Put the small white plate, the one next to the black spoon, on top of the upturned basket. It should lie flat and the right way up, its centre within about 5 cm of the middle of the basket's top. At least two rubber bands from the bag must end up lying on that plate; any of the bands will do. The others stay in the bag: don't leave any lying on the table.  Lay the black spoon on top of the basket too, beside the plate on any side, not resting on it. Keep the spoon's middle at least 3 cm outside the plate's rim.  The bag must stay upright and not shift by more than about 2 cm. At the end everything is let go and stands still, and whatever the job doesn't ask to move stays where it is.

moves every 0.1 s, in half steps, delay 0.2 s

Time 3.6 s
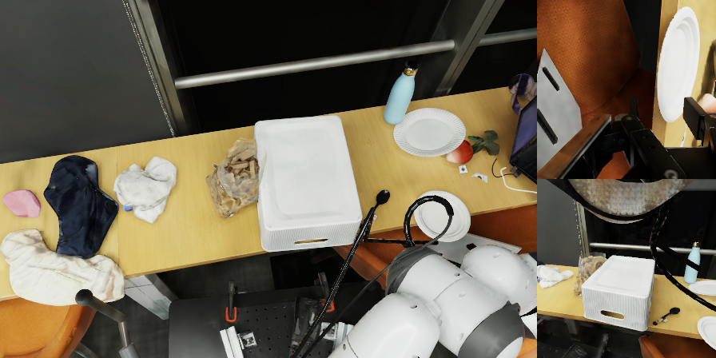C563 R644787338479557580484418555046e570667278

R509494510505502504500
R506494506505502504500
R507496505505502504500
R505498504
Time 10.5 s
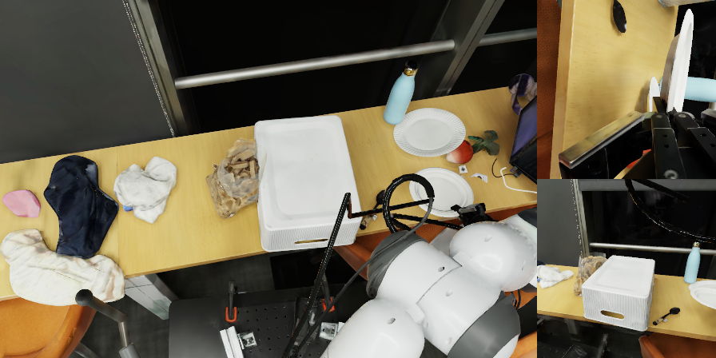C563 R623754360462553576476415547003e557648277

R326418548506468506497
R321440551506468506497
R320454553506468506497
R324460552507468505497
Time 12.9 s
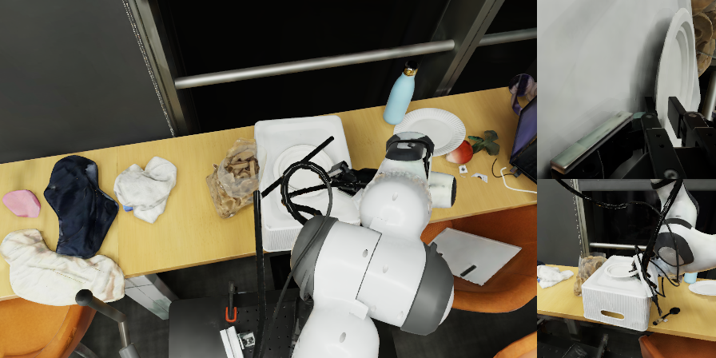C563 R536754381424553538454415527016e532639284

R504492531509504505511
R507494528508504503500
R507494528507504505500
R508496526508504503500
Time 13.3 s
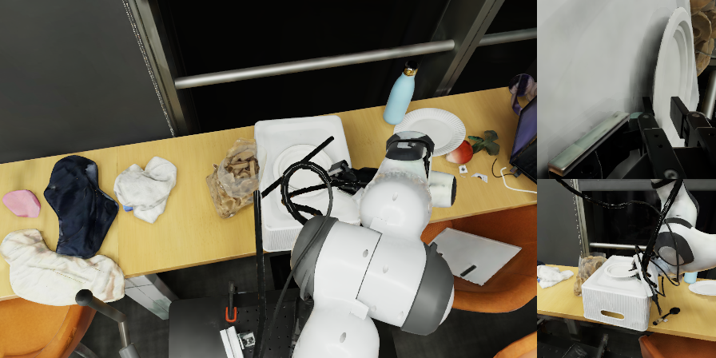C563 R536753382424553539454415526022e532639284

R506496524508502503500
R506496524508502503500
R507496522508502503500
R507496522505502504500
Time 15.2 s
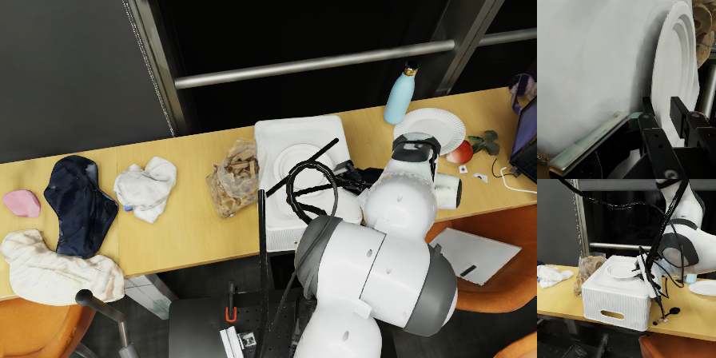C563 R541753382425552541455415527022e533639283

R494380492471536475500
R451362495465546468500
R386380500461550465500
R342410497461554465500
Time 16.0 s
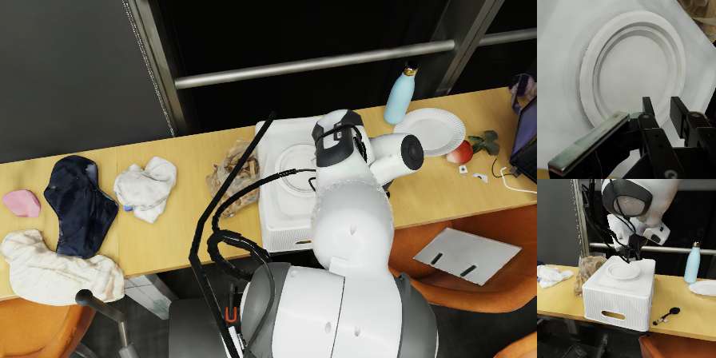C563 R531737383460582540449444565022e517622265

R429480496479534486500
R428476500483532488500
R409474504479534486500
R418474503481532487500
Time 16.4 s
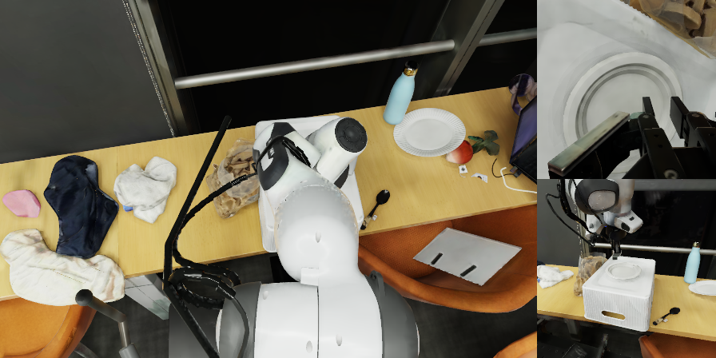C563 R515737382476591534454458578022e511620261

R406474509476536483500
R431478509481532487500
R412480515473538480500
R405484517470542477500
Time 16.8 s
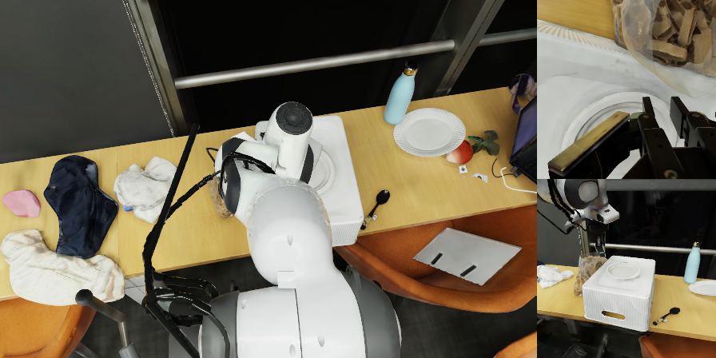C563 R501736382489596527461471587022e506620261

R392484523467546473500
R400498526471540475495
R416512527476536477495
R446522525483528481500
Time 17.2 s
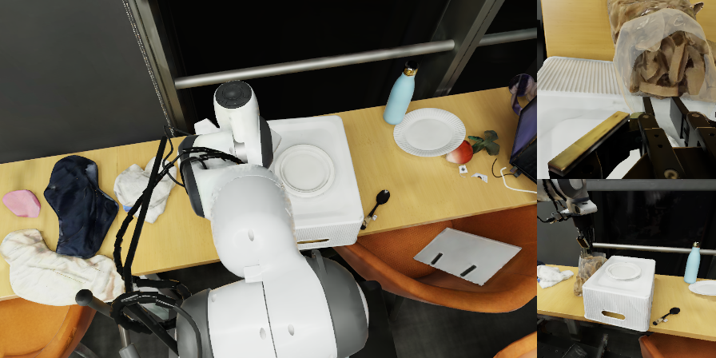C563 R485735382503599515474487596022e499623265

R469524523488522487500
R490510517493516491500
R500494511493512495500
R504480506494508498500
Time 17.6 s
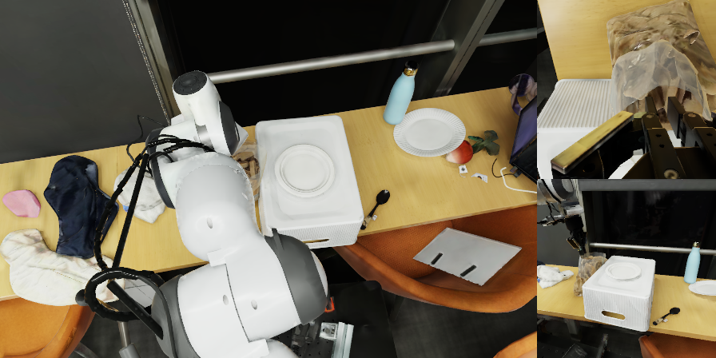C563 R472740384513599505485497599017e489630273

R506474502496508499500
R504474499498508499500
R505478498498508499500
R503482497
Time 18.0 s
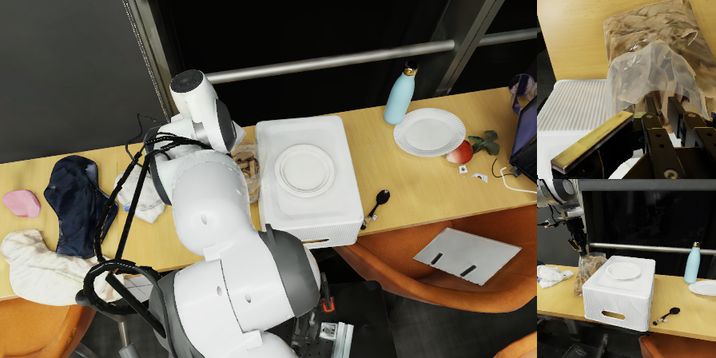C563 R472742385516599503487499599017e487633275

R499486496
R498492495
R498496495
R498498495
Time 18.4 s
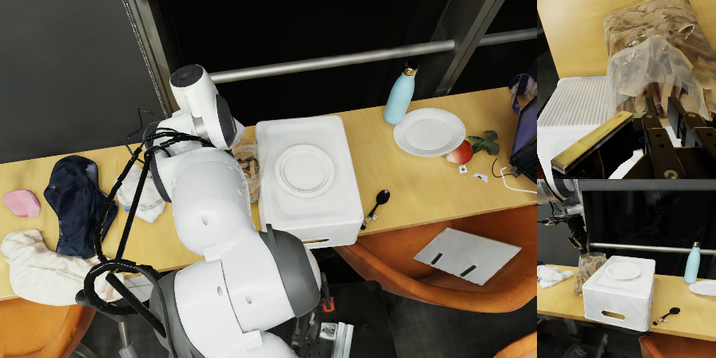C563 R473740386516599502490500600017e488633275

R499498496
hold
hold
hold
R499502496
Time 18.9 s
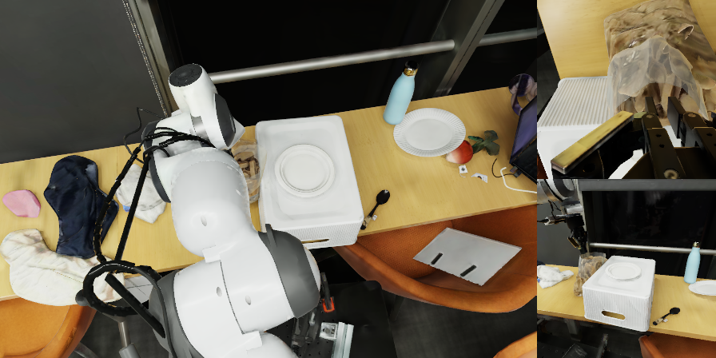C563 R472739386517599502491500600017e487633275

R499502496
R499502496
hold
hold
hold
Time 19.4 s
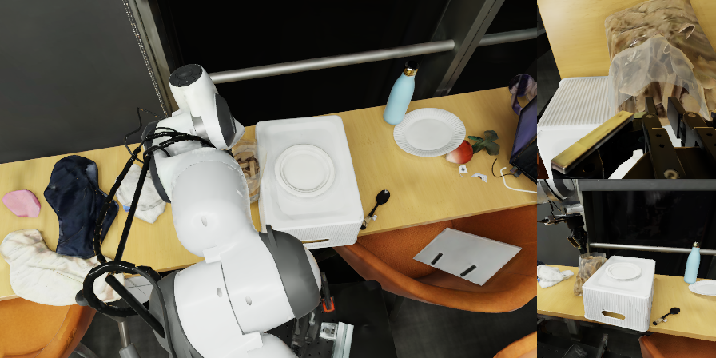C563 R472739385516599502491500600017e488632275

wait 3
R494520504
R487538506
R481550510500504500506
R475556517502510501506
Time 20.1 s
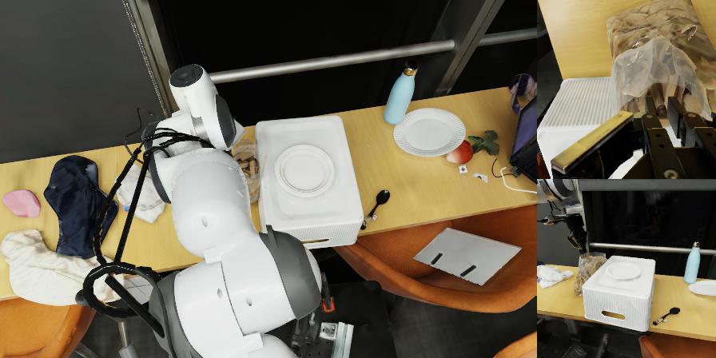C563 R472740384516599501491500600017e487632275

R474558525504524499507
R472556532505536498500
R471554539506546496505
R471552545508550494500
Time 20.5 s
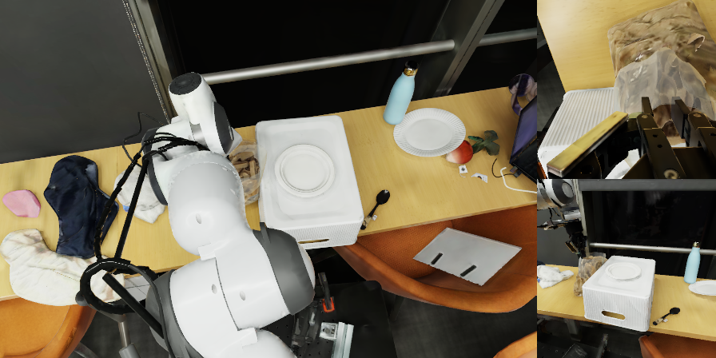C563 R470746383515599500498501600025e485635276

R474552544506552494505
R476552543506552494500
R480548539505546493500
R483544536504542495500
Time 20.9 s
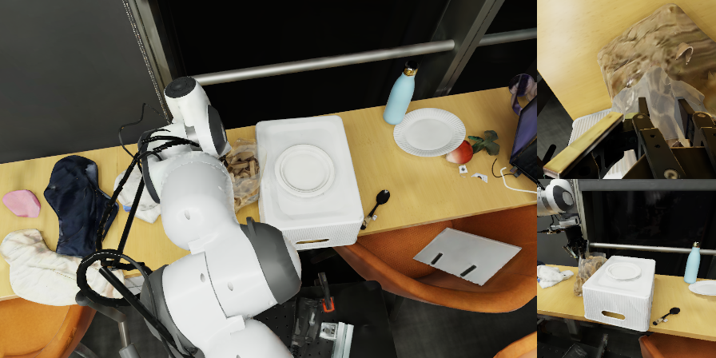C563 R466752386515599499519498598030e482639280

R486540533502532494500
R489536530502524494500
R492534527499516496500
R494528523499512496500
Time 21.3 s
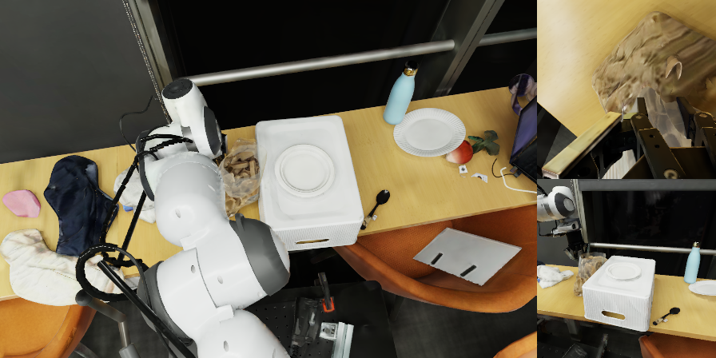C563 R463758389516599498541495591032e479645283

R495526521499510496500
R495526521499510496500
R495528521499510496500
R495524520499508497500
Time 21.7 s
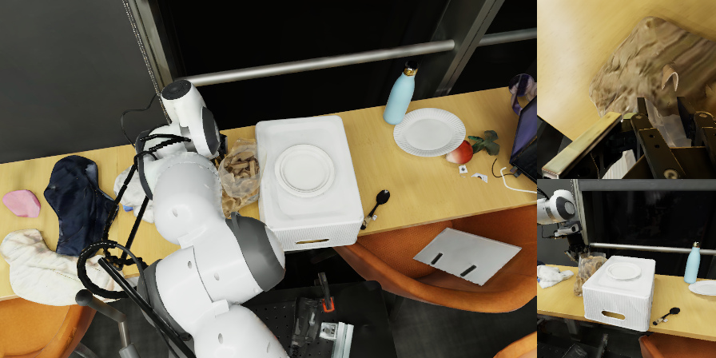C563 R462761391517599497547494588032e477648285

R497520516499506497500
R497516514
R500512513
R500512513
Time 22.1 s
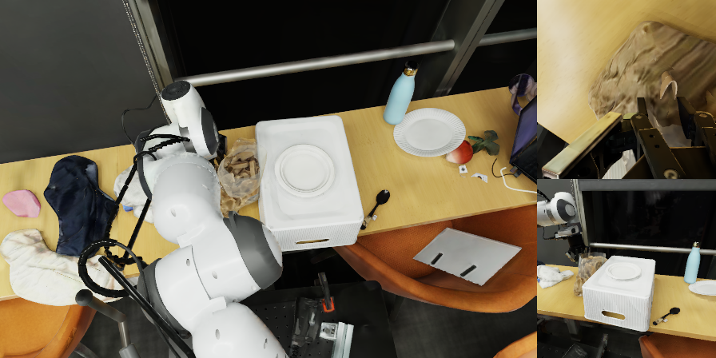C563 R462763392517599497549494587032e476650286

R500512513499502497493
R500512511499502497493
R499510508499500497492
R500506506
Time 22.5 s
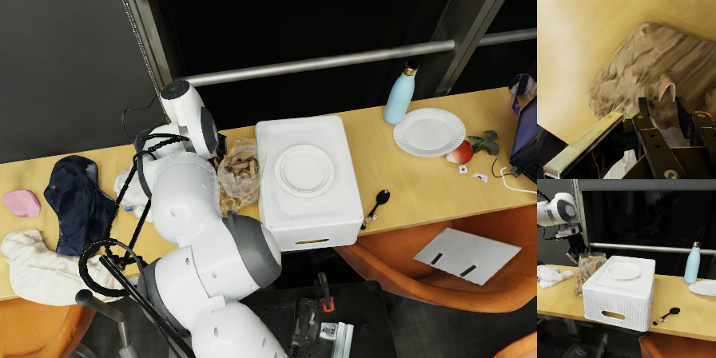C563 R462763392518598497550494586027e476652287

R501502504500500500494
R501498503500500500495
R501496498499500502478
R499496496499500502482
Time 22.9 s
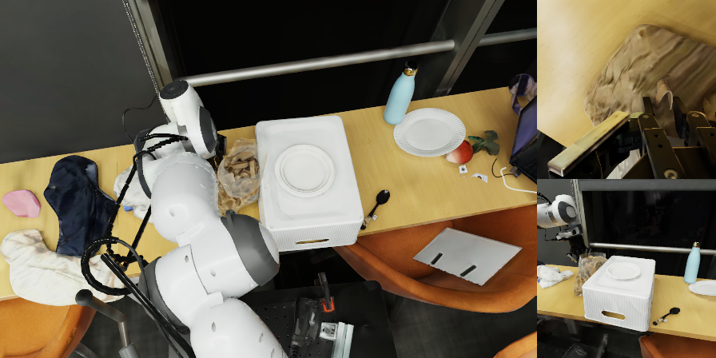C563 R461765393519598496550494586022e476654288

R499498496499500502484
R499498496500500500488
R499498496500500500488
R499498496500500500488
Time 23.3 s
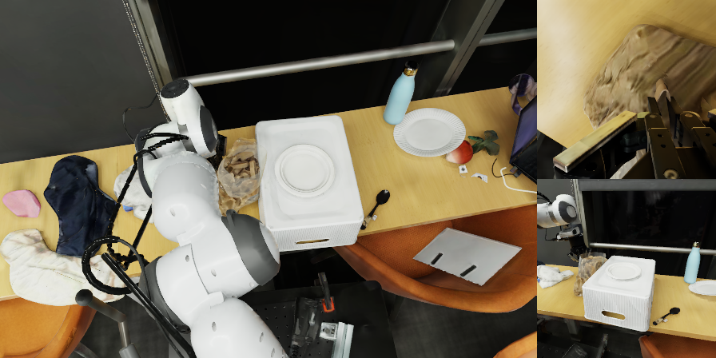C563 R462764394518598496550494586012e476654288

R499498496
R499498496
R499498496
R499498496
R499498496
R499498496
R499498496
R499500496
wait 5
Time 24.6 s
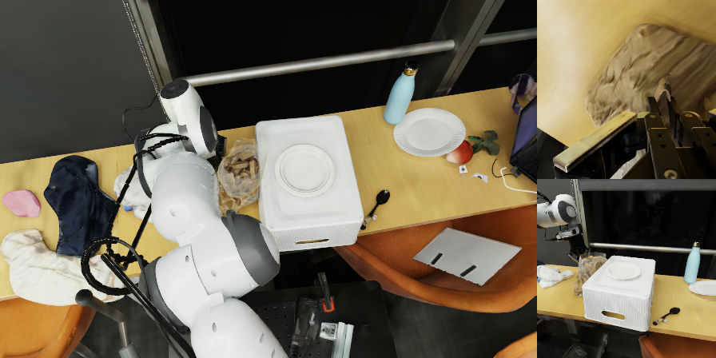C563 R461764393518598496550494586012e476653288

hold
R499482502502498501490
R497466503500496500490
R503456497499482502490
R512452489497470501490
R524448479494452500490
R532444471493440502490
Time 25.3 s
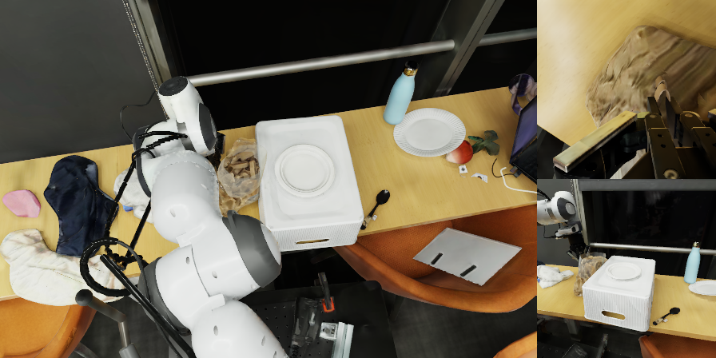C563 R461760394518598497548494588012e476651287

R535440468492430504490
R537438468492428504490
R536438470494432504490
R537442475494436504490
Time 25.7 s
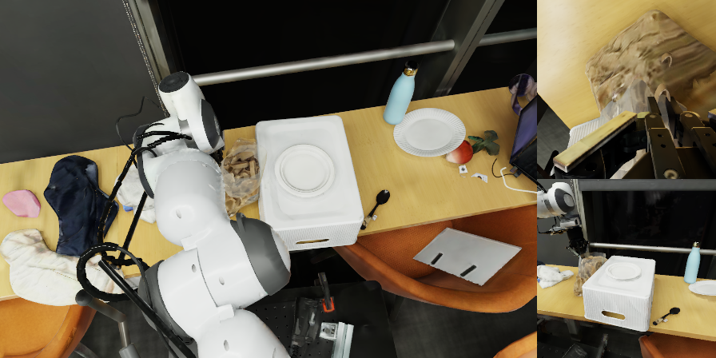C563 R465752390518598499522497597012e480644283

R553422483496454505490
R573402492499472504490
R615422494499484504490
R651450488499492504490
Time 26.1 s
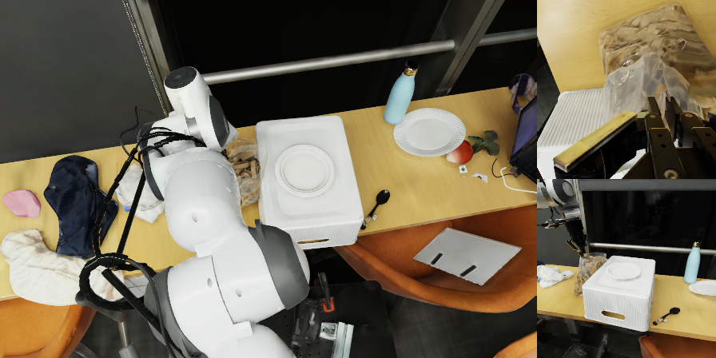C563 R468744387516599500497500600012e485636278

R674482481497494503490
R683502480499494504490
R679510485501494504490
R675510486501494504490
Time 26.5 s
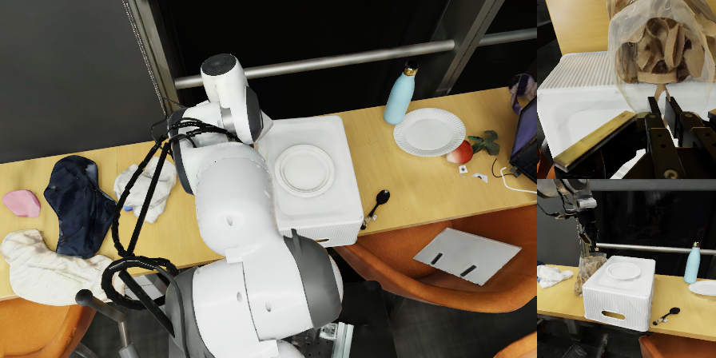C563 R490734385514599500492501600012e494629273

R652528490502494505490
R630546493502496505490
R581570499502496505490
R540584506503496503490
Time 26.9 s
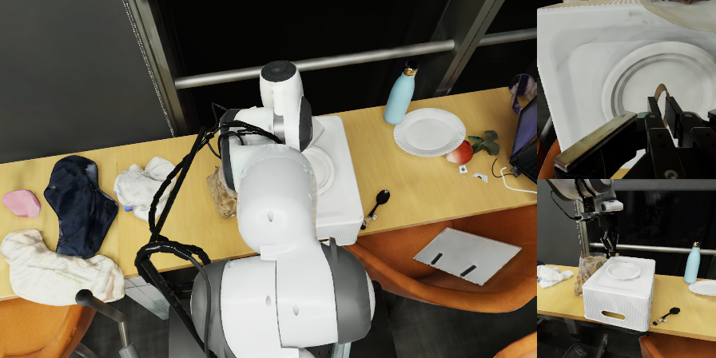C563 R517737382513599499492502600012e502627272

R514582515
R503574520
R505560523
R508548524
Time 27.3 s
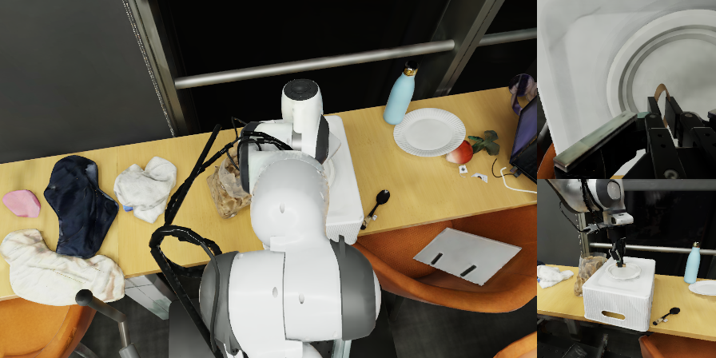C563 R524747380511599500492501600012e504628274

R511530523
R511518523
R511510523501496503514
R511506523
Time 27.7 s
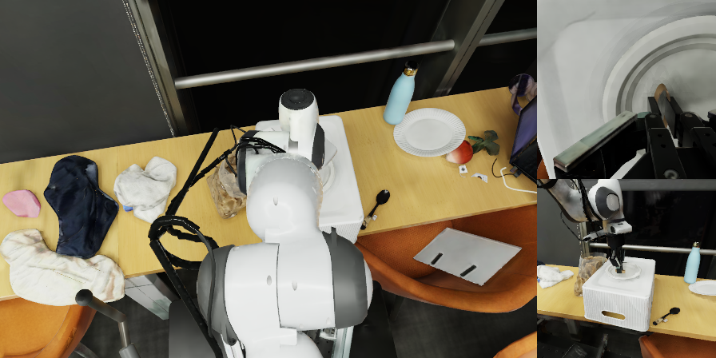C563 R523754380511599500492501600012e503630277

R511506523501496503505
R511506523
R509506522502498501504
R507506517503498499509
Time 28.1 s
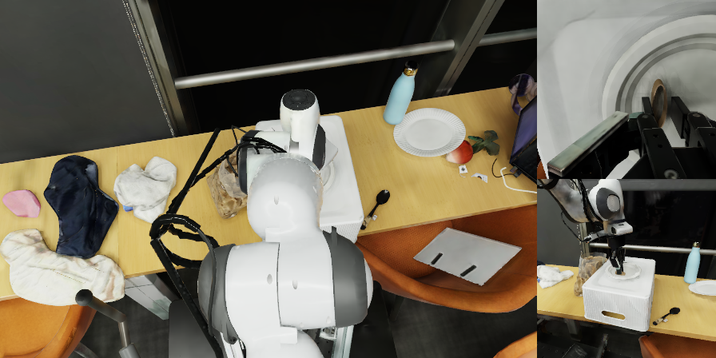C563 R523754380511599500491501600020e503631278

R502506511503500499506
R500504506
hold
hold
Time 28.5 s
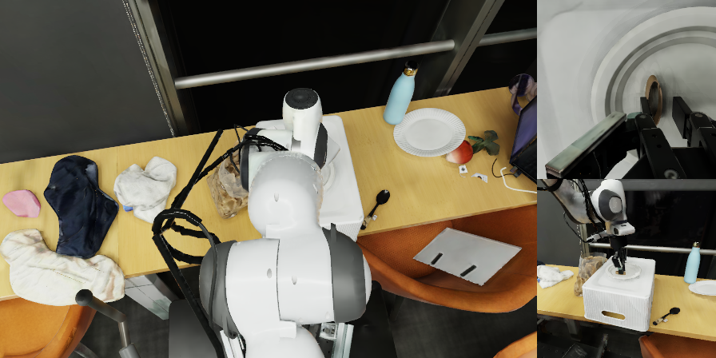C563 R525755382511599501490500599026e503632279

hold
R499498497
R499498497
R499498497
R499498496
R499498496
R499498496
R499498496
R499498496
R499498496
R499498496
R499498496
R499498496
R499498496
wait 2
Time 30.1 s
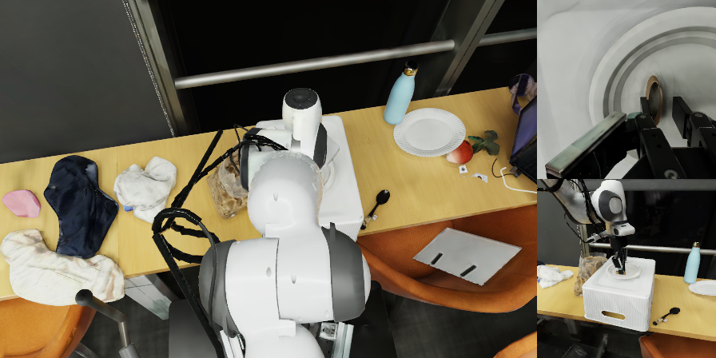C563 R525755383511599501490500599026e503632279

hold
R500474500
R500450500
R487406500
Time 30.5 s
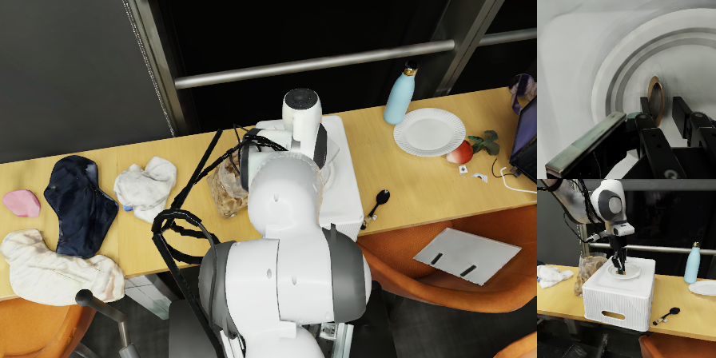C563 R524755382510599501490500600026e503631279

R473370497
R426380499495498496500
R382404503496498494500
R349448506494498492495
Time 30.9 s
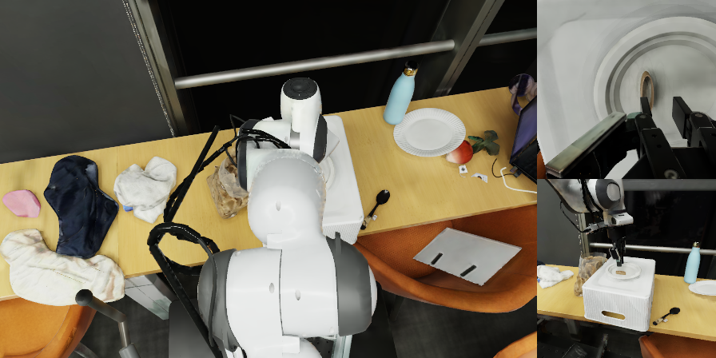C563 R521743383509600503491498600026e503628274

R333480510496500488495
R340498515496500488494
R352504522496500486500
R383518524496500488500
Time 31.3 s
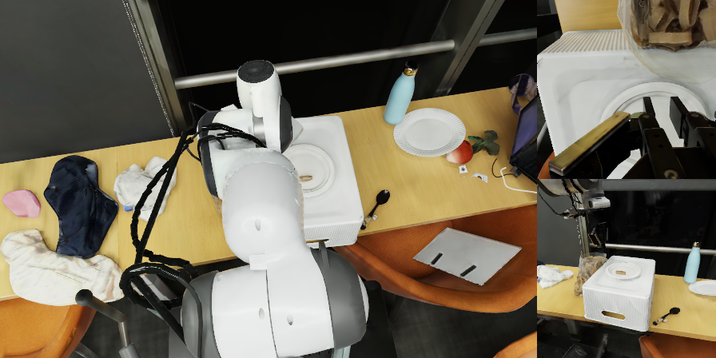C563 R497733383510599503490498599021e499625269

R408530527496502488500
R443538524495502490500
R467542522495502490500
R489530519496500492500
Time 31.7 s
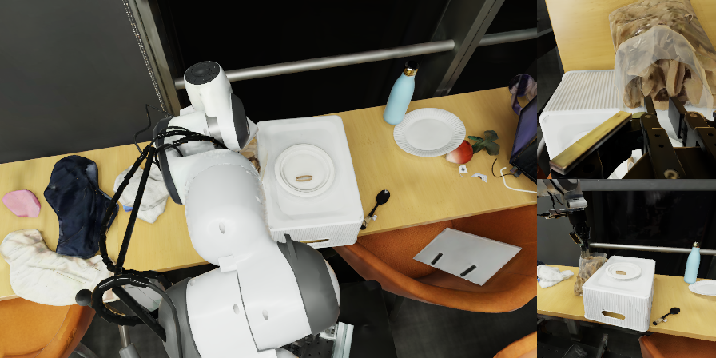C563 R476734383512599503489498599019e492628271

R500518519496500492500
R503508516498500495500
R503504516
R504504514
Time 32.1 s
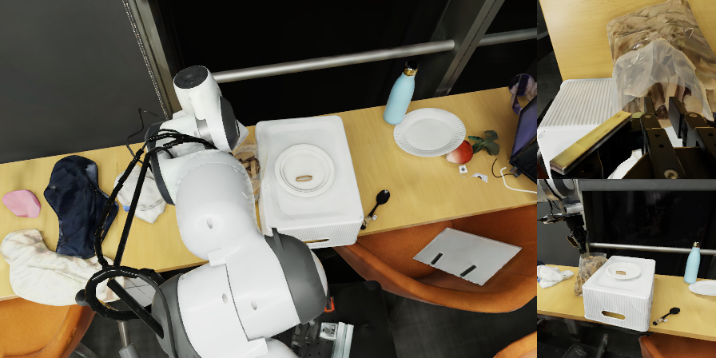C563 R473738384514599502490499599019e489631273

R505504515
R507506511498500495500
R506506508
R502504505
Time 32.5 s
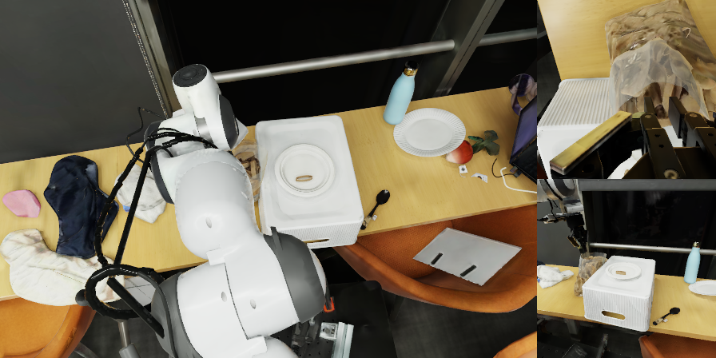C563 R472738385514599502490499599019e489631274

hold
hold
hold
hold
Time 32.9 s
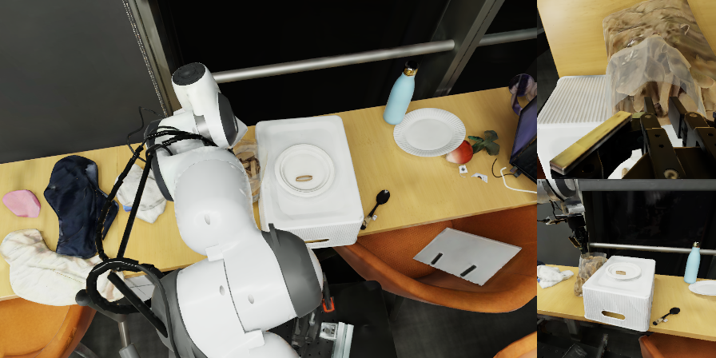C563 R473739386516599502490500599019e488633275

hold
hold
hold
hold
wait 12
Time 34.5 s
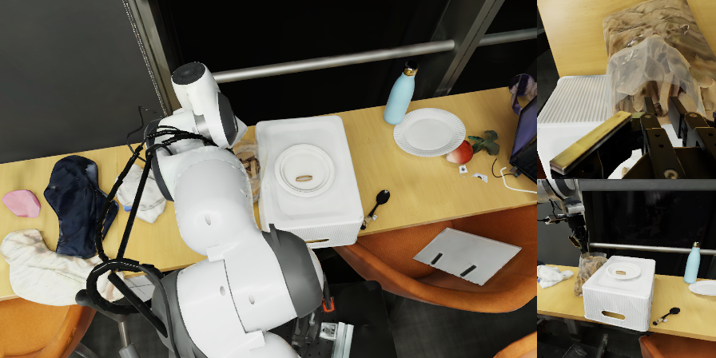C563 R473739386516599502490500599019e488632275

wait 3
R491516501500498500500
R484532498500496500500
R476546502
R474556508503502499500
R476562521504516499508
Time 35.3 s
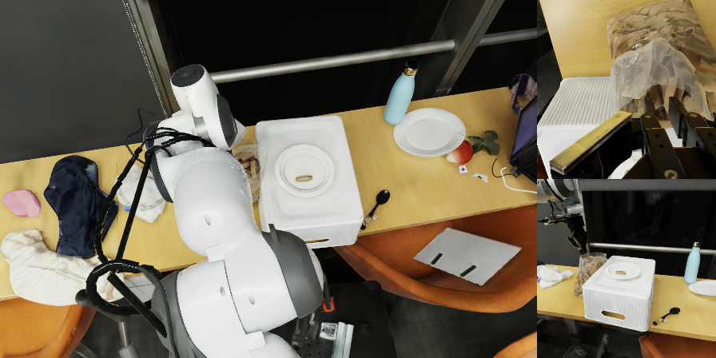C563 R472740384516599501489501599019e488633275

R476566532505528498508
R473570539507536498510
R468570548507542498500
R467570552507544498508
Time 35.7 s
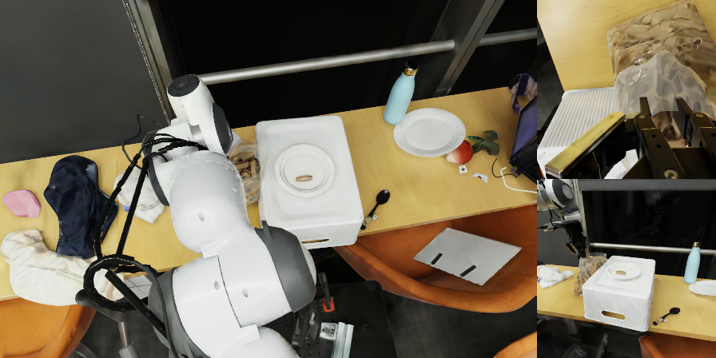C563 R470747384517599500497501600027e486635277

R469570552507544498500
R475552546507530498500
R479546541505526498500
R480540539505524498500
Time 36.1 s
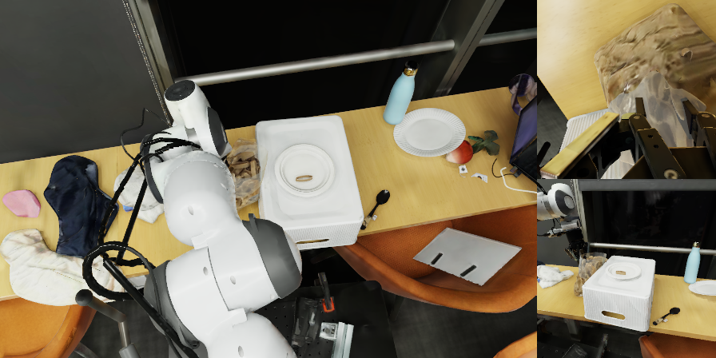C563 R466756387518598498518498598035e482642282

R482530534504518499500
R483530530503514499500
R486530527503512499500
R487530525503510499500
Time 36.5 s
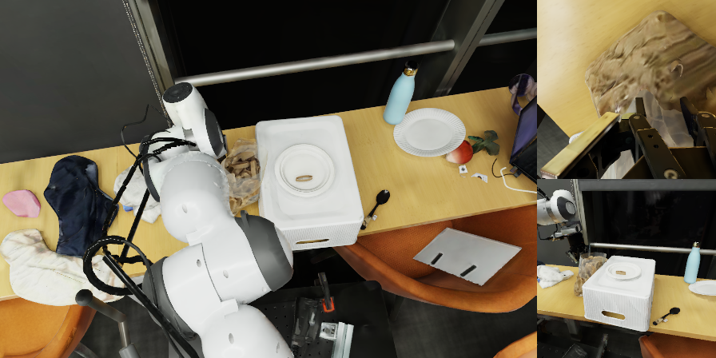C563 R465761390518598498528496596035e480646285

R488526523500508500500
R488526523500508500500
R488526523500508500500
R488528521500508500500
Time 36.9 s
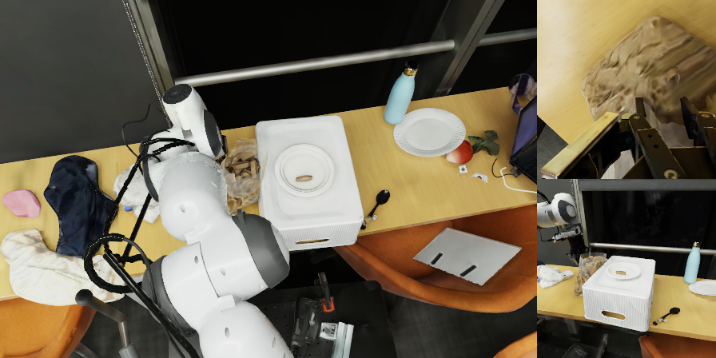C563 R464764391518598498532495594035e479649287

R489524519500506500500
R490520517
R492514516
R493512514
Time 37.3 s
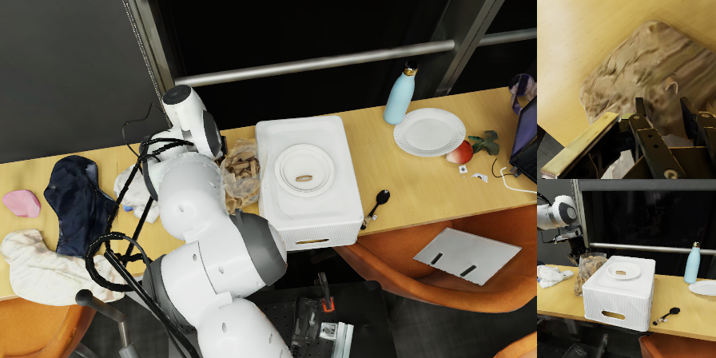C563 R463766392519598498535495594035e478651288

R493510513
R493510513500502500494
R494510511500500500495
R495510509501500498493
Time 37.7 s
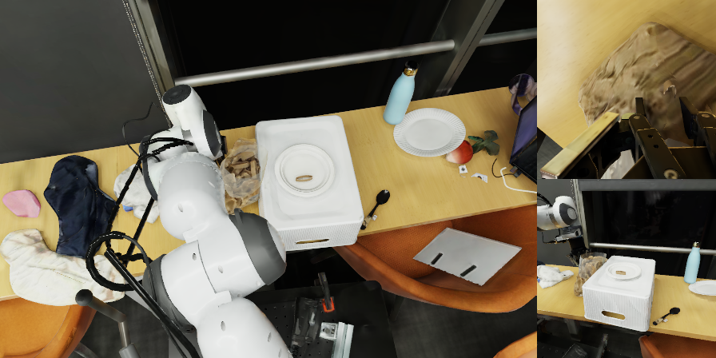C563 R463766393518598498536495593034e478652288

R496506505
R499502502500498500492
hold
R503500499500500500475
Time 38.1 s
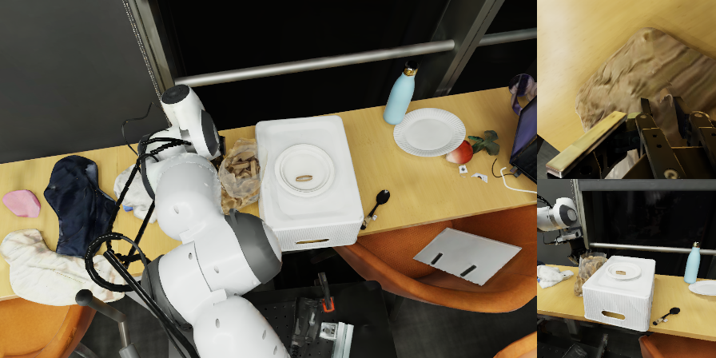C563 R462768394519598498537495593025e476655289

R503500497500500500479
R501500496500498500482
R501500496500498500488
R501500496500498500488
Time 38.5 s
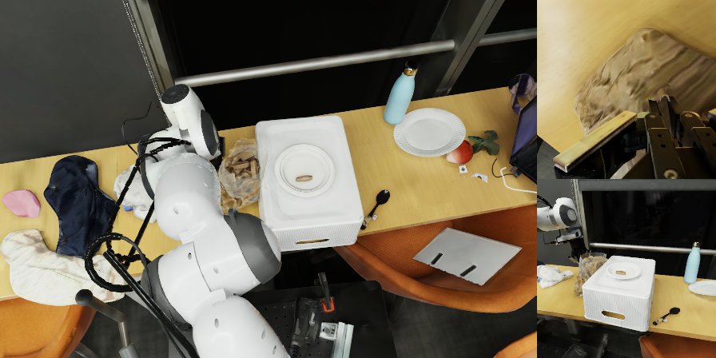C563 R462768394519598498537494593013e476655289

R501500496500500500488
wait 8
R499482496500498500490
R497464497499496502490
R503444491497480501490
R512428483497468503490
